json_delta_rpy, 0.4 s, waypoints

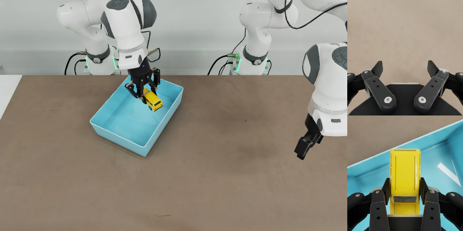R 437 -108 153, 25 23 -94, 65 -76 -1, 46. L 666 405 174, 14 12 -98, 63 -77 0, 88. Camera 1066 -26 893, -59 1 -80, 0 100 1

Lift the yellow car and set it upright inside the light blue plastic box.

{"right": {"position": {"x": -20.0, "y": -50.0, "z": -50.0}, "rotation": {"roll": -0.2, "pitch": -0.8, "yaw": 0.1}, "grip": 0.06}, "left": {"position": {"x": -0.3, "y": 0.7, "z": -0.2}, "rotation": {"roll": -0.7, "pitch": 0.1, "yaw": 0.3}, "grip": 0.99}}
